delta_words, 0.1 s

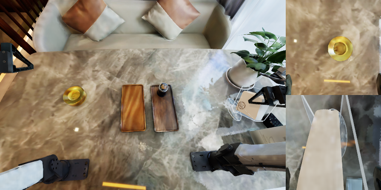R 502 419 180, -20 97 14, 98 20 -2, 97. L -358 253 207, -1 90 44, 100 -2 6, 98. Camera 544, 3 90 44, 100 -3 0

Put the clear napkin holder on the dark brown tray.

R up 2 near 1 tipright 1 open 1
